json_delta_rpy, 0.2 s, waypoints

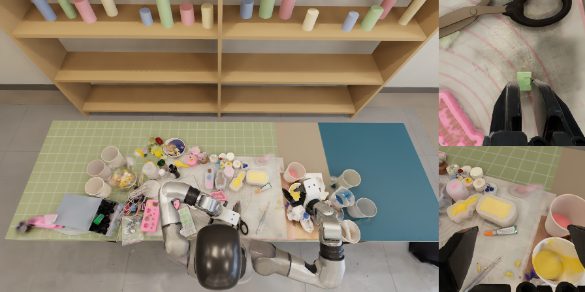R 232 -279 210, 73 31 -61, 35 -93 -5, 81. L 143 -11 32, -11 -23 -97, -92 39 1, 11. Camera -11 6 1024, 45 0 -89, 1 -100 1

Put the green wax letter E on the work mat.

{"right": {"position": {"x": 0.0, "y": 0.2, "z": 0.1}}, "left": {"position": {"x": 0.3, "y": -1.1, "z": 2.0}, "rotation": {"roll": 0.1, "pitch": -0.1, "yaw": -0.7}, "grip": 0.04}}
